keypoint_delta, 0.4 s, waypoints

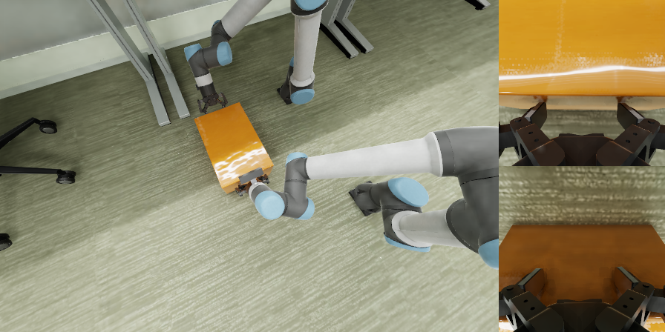R -179 685 539, 22 85 -48, 91 1 42, 85. L 0 690 163, -22 86 46, 90 0 43, 85. Camera 797, 0 94 33, 100 0 0

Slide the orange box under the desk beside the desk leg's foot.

R490501531503499502497497494 L488498543501504490507504498
